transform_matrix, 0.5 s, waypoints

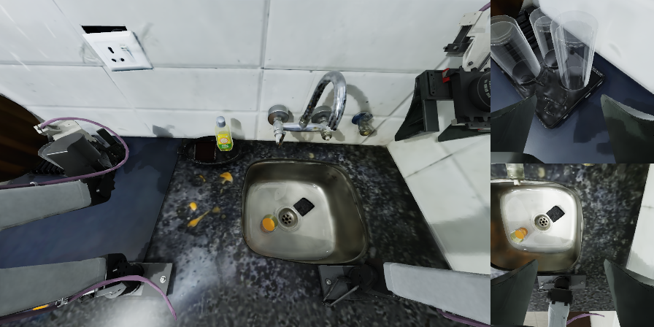R 274 -355 297, 43 0 -90, 0 -100 0, 87. L 348 494 103, 68 69 -25, 71 -70 -3, 85. Camera 53 2 543, 51 1 -86, 1 -100 0
right matrix: 0.902 -0.003 0.432 0.274 -0.002 -1.000 -0.004 -0.355 0.432 0.003 -0.902 0.297; gripper: 0.087
left matrix: 0.193 0.710 0.677 0.348 0.160 -0.704 0.692 0.494 0.968 -0.025 -0.250 0.103; gripper: 0.085

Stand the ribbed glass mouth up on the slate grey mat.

right matrix: 0.901 -0.003 0.433 0.274 -0.002 -1.000 -0.004 -0.355 0.433 0.003 -0.901 0.297
left matrix: 0.174 0.711 0.681 0.417 0.159 -0.703 0.693 0.551 0.972 -0.012 -0.235 0.094
